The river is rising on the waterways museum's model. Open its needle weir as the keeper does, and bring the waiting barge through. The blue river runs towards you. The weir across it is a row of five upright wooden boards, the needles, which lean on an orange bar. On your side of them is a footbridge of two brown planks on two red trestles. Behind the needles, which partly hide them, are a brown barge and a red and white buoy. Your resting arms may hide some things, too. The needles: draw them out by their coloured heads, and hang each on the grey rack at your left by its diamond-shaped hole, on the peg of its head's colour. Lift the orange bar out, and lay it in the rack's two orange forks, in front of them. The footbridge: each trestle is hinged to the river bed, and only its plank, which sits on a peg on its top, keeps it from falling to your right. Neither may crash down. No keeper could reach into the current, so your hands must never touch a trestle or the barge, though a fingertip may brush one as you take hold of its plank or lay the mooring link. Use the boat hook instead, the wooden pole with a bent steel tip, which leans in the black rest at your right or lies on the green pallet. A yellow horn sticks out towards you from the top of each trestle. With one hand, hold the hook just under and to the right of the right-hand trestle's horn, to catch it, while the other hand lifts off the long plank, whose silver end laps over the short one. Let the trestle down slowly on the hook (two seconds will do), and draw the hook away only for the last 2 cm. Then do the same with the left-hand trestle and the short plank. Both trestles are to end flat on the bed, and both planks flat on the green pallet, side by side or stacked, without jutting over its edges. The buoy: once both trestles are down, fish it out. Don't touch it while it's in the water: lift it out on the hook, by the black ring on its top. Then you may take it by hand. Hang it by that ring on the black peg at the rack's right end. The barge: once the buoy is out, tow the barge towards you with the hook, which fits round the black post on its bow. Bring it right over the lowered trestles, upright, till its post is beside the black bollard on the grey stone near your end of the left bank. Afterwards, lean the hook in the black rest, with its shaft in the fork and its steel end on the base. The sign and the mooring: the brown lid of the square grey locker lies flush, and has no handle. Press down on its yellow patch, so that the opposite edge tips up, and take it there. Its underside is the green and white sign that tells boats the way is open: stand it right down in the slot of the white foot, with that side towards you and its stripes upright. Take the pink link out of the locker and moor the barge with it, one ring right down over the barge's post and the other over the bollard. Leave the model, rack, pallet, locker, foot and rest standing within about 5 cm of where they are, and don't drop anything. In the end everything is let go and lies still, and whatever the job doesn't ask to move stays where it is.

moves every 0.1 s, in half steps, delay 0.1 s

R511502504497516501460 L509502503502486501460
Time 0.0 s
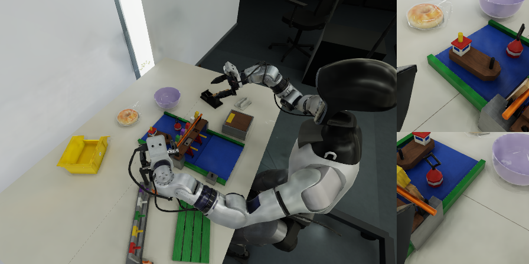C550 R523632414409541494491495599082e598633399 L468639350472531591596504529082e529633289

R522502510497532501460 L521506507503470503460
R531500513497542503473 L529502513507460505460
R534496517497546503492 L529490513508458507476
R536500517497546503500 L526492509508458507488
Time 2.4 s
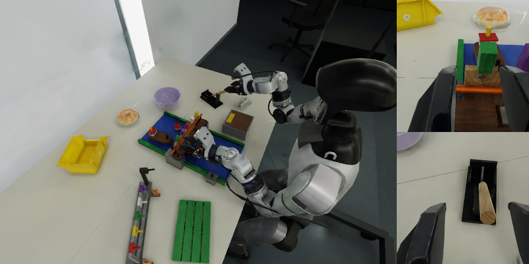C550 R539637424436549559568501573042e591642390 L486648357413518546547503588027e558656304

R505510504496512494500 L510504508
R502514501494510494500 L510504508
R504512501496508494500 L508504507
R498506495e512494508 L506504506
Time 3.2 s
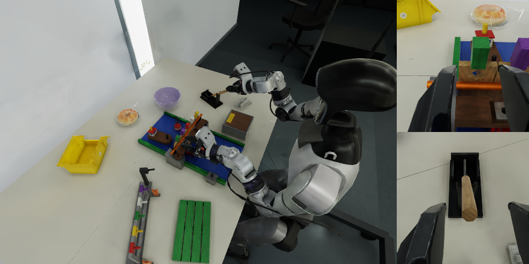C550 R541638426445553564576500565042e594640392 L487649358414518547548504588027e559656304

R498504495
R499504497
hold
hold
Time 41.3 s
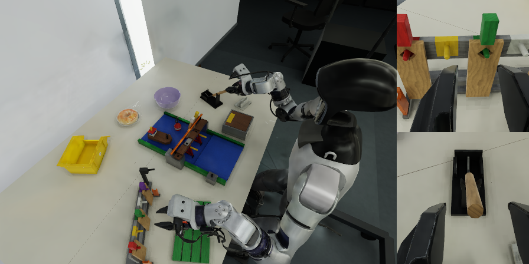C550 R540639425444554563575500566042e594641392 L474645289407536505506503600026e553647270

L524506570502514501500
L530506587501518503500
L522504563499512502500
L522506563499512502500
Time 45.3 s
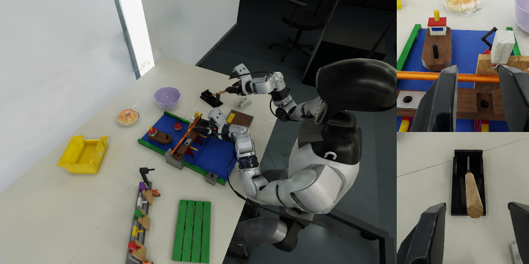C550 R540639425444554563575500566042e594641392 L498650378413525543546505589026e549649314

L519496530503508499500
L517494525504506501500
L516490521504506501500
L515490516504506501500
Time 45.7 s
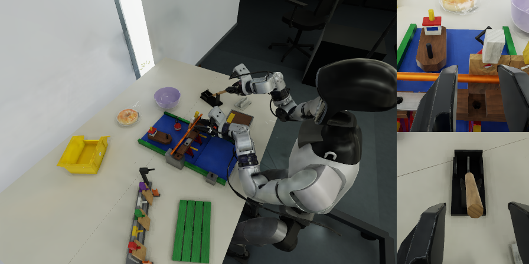C550 R540639425444554563575500566042e594641392 L499651380414526543546505589026e549648315

L514488515504506501500
L514490515504506501500
L514490514
L511492510
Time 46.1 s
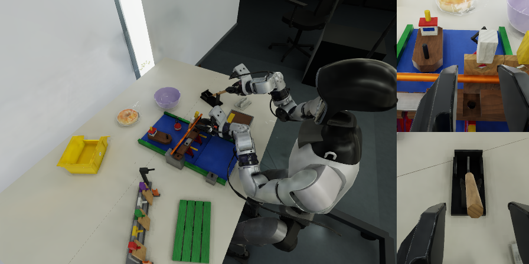C550 R540639425444554563575500566042e594641392 L499651381414526545547504588026e549648315

L506494506
L503494503
L501496503
hold
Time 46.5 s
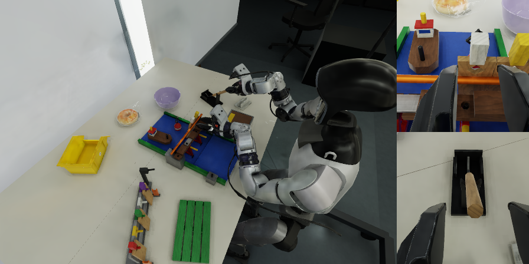C550 R540639425444554563575500566042e594641392 L500650382415525546548504587026e549648315

hold
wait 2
L481506512
L460510524
L454510522
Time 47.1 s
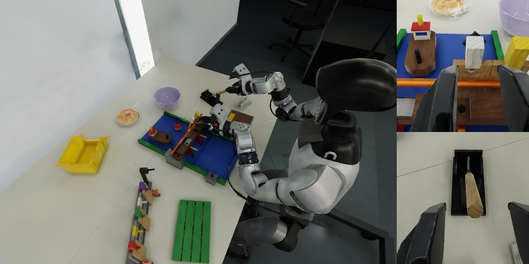C550 R540639425444554563575500566042e594641392 L498650385415524547550504587026e548647316

L461512514
L479508505
L489504500
L494500498500498500474
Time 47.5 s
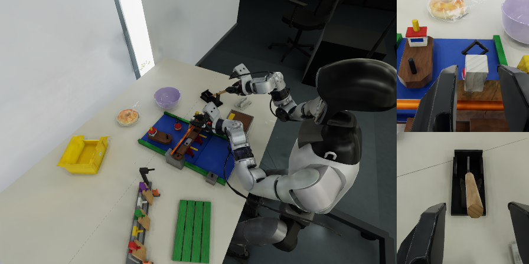C550 R540639425444554563575500566042e594641392 L494651386415525547549504587026e547645319

L496498499500498500474
L496498499500498500485
L497498497500498500488
L498498499500498500488
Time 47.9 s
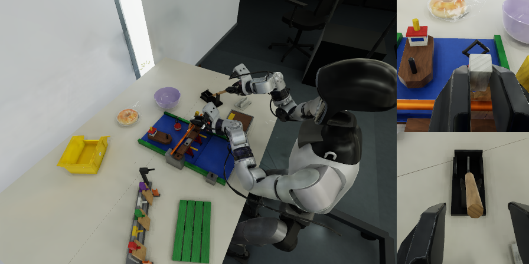C550 R540639425444554563575500566042e594641392 L494651386415525546549504587012e546644319

L498498499500498500488
L498476499
L499454497
L501416498
L501398498
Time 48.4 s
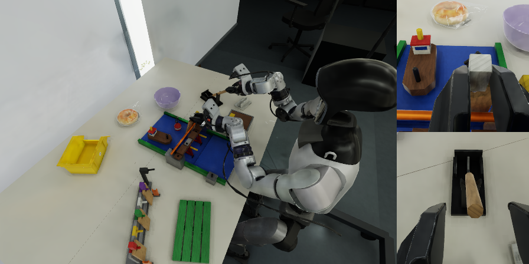C550 R540639425444554563575500566042e594641392 L493645386414524545548504588012e545643320

L488402474
L476416449498498495490
L465454430498494493490
L461480425500494494490
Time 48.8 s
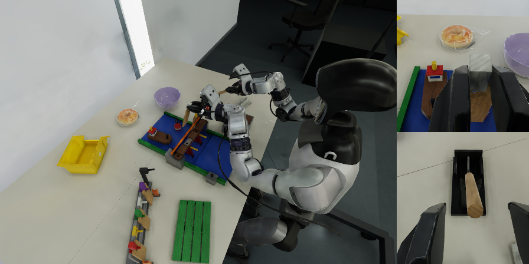C550 R540639425444554563575500566042e594641392 L490628381414524544546504588012e541637322

L460500426499494496490
L460502426499494496490
L463502430499496496490
L462504427500496494490
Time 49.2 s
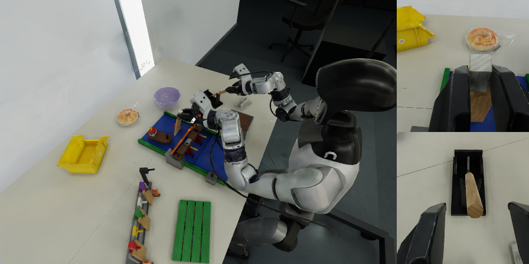C550 R540639425444554563575500566042e594641392 L482626366412526539541503591012e536638315

L464506428500496494490
L465506426500496494490e490506462
L465506426499496496490
L468510423498492493490
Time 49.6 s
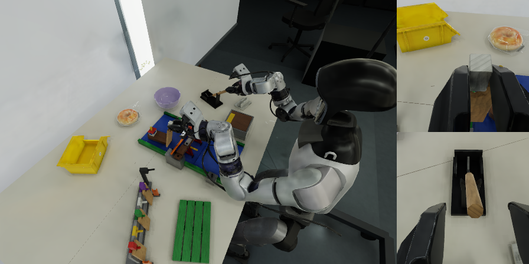C550 R540639425444554563575500566042e594641392 L476627353411528536538502592012e534639308

L474516418498488493490
L481520421499488491490
L487522417499484491490
L493524417499482491490
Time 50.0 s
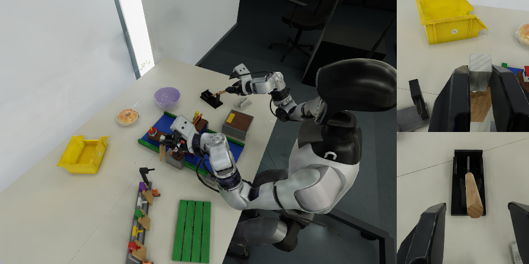C550 R540639425444554563575500566042e594641392 L471630339409532528530502595012e534641302

L497528418497480490490e507512456
L498528416497480490490e505510449
L499526419499480491490
L503528425501482490490
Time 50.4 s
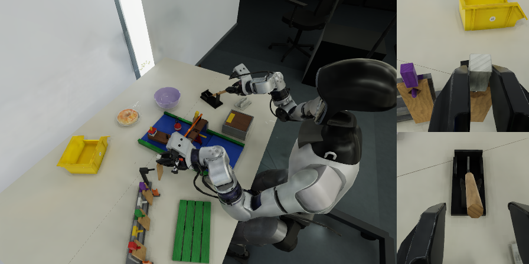C550 R540639425444554563575500566042e594641392 L471634325408537517519503598012e535643296

L501528420500480489490
L501528420497480490490
L501526426497482490490e512502449
L501520443498486493490e510500453
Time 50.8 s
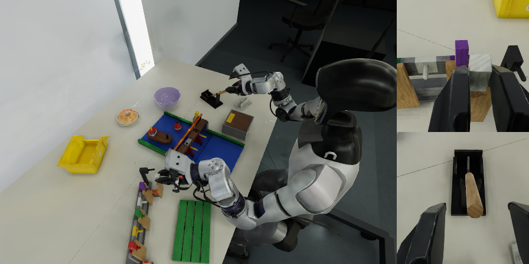C550 R540639425444554563575500566042e594641392 L471639310409542504505503600012e537645290

L490518462499492496490
L483524481500496494490
L478524479498496495490
L482522479497496497490
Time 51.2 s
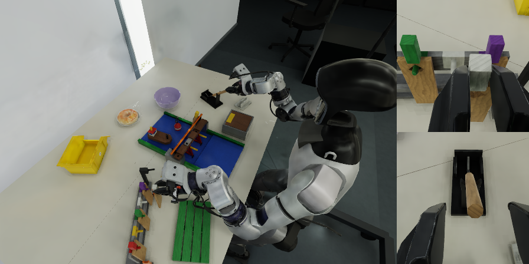C550 R540639425444554563575500566042e594641392 L470641306410544501502502600012e538644285

L486520480
L487516483499496497490
L486514485
L488514485
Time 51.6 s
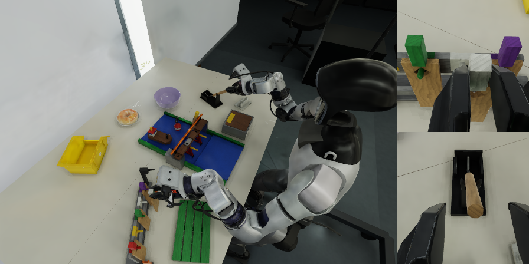C550 R540639425444554563575500566042e594641392 L467644303410544499500502600012e539644284

L488512485497496497490
L492512487
L495510490
L498502493
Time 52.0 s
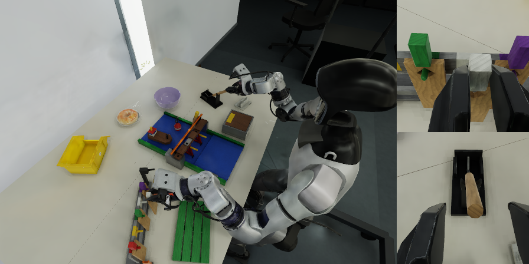C550 R540639425444554563575500566042e594641392 L466646302411546498499502600012e538644283

L498502493
L498502493
L498500493
L499502496
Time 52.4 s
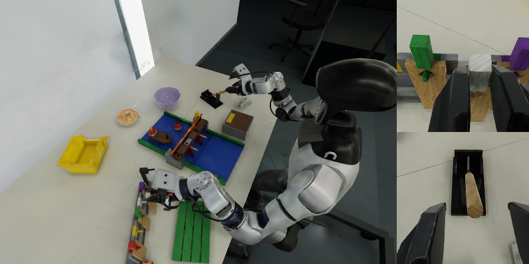C550 R540639425444554563575500566042e594641392 L465646302411546497498503600012e538644283

L501504498
hold
hold
hold
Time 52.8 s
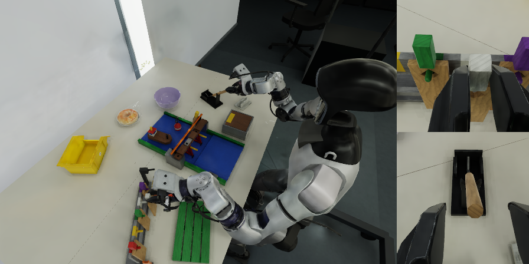C550 R540639425444554563575500566042e594641392 L465646301411546497498503600012e538644283

hold
L494504500
L489508500
L490508499
L494502498
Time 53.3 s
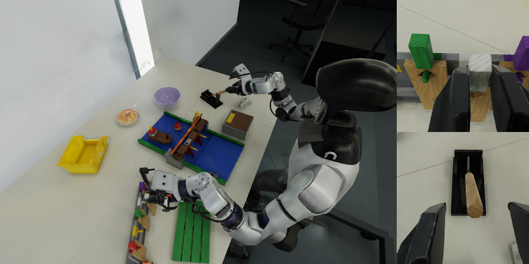C550 R540639425444554563575500566042e594641392 L464647302411546498499503600012e538644282

hold
L492500497
L488500498
L488500498
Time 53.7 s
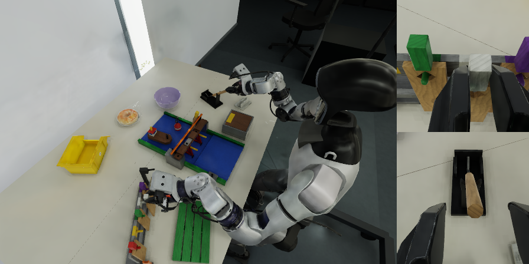C550 R540639425444554563575500566042e594641392 L463648301412547497498503600012e538643282

L487496502
L483496500
L485496499
L492496499
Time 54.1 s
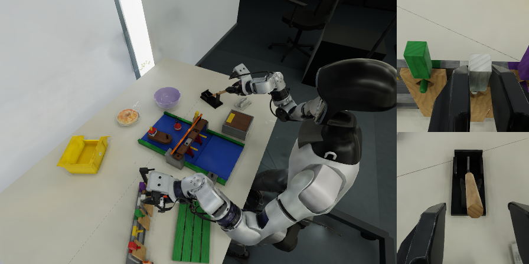C550 R540639425444554563575500566042e594641392 L462648301412547497498503600012e537643282

L497494501
L497494501
L497494501
L497494501
L497496501
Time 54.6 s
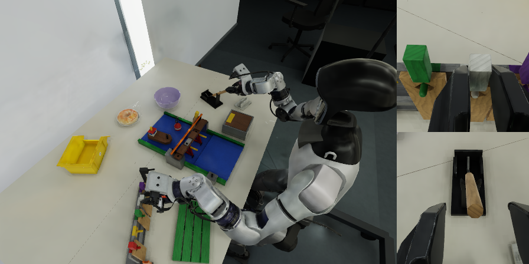C550 R540639425444554563575500566042e594641392 L461648301411546497498503600012e537642282

hold
hold
hold
L494502500
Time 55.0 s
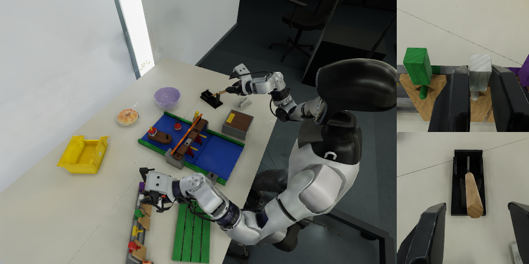C550 R540639425444554563575500566042e594641392 L461648301411546497498503600012e537642282

L485504499
L488504498499498502515
L492502497499498502515
L498500499499500502512
